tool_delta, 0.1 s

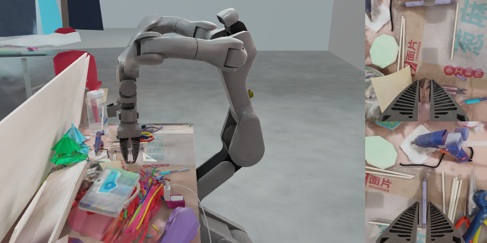R -259 809 1901, -1 100 0, -26 0 96, 20. L -226 796 1698, -1 100 0, 98 1 20, 25. Base. Camera 845, 0 34 94, 100 0 0

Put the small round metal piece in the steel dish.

R500500500500500500499 L499501496499500496475 B500500500
